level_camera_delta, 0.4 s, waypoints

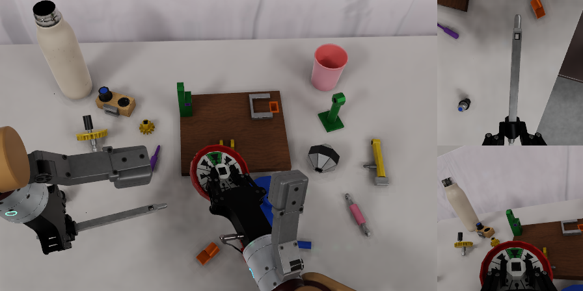R 8 669 346, -38 19 91, 90 31 31, 26. L -214 624 235, 3 99 11, 27 10 -96, 20. Camera 774, 0 86 51, 100 0 0

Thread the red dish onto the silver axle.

R542464524503498521474 L540489545513505495480
